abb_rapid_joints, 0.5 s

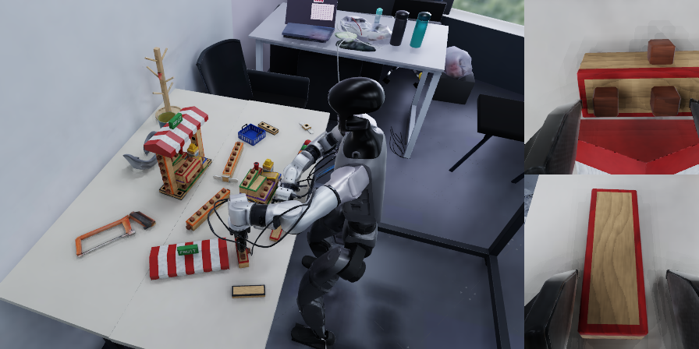R joints -47 -21 61 -2 27 26 24, 198 122 14, 0 87 -50, 100 0 1, 46. L joints -75 70 -69 37 17 -61 -67, 279 261 47, 0 0 -100, -48 88 0, 57. Camera 13 864 972, 23 -68 -70, -95 -31 0
T_ROB_R: MoveAbsJ [-47.0,-21.3,60.7,-2.5,27.0,26.4,24.4], vmax, fine, tool0;
T_ROB_R: g_MoveTo 46.3;
T_ROB_L: MoveAbsJ [-75.1,70.4,-68.6,36.6,17.4,-61.2,-67.3], vmax, fine, tool0;
T_ROB_L: g_MoveTo 57.1;

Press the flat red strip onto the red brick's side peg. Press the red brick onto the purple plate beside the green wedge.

T_ROB_R: MoveAbsJ [-46.4,-20.7,61.0,-1.7,26.8,25.7,24.5], vmax, fine, tool0;
T_ROB_R: g_MoveTo 19.4;
T_ROB_L: MoveAbsJ [-75.1,69.7,-68.5,37.2,18.2,-61.3,-66.7], vmax, fine, tool0;
T_ROB_L: g_MoveTo 32.8;
